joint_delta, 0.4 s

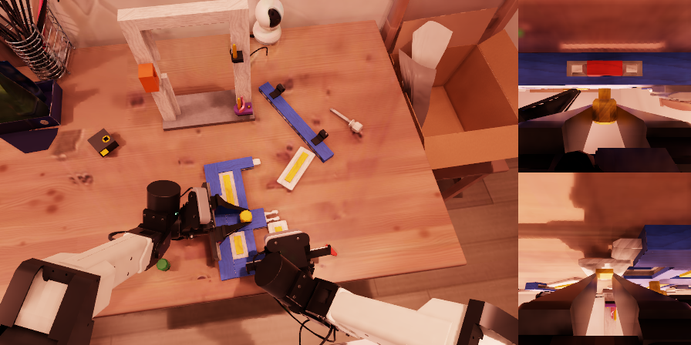R joints 51 101 40 7 35 37, 306 -81 25, 74 3 -67, -4 100 0, 15. L joints -23 123 59 25 58 35, 359 -8 43, 4 -94 -34, 100 4 0, 26. Camera 152 -4 752, 40 -7 -91, -16 -99 0

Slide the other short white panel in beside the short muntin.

R509509512490502507485 L500506497477469505474
